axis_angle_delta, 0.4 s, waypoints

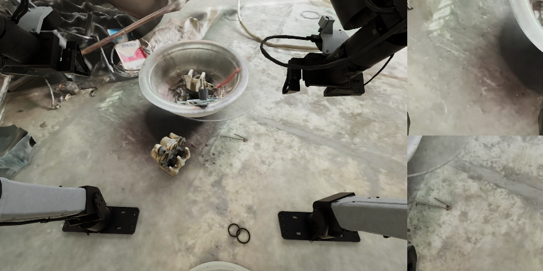R 252 -228 265, 41 6 -91, -1 -100 -7, 98. L 270 343 300, 47 -1 -88, -1 -100 1, 98. Camera -79 1 550, 57 3 -82, 3 -100 -2

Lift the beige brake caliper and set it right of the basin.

right position: -1.6 15.1 -4.2; rotation: 0.31 -0.02 -0.95 18.2
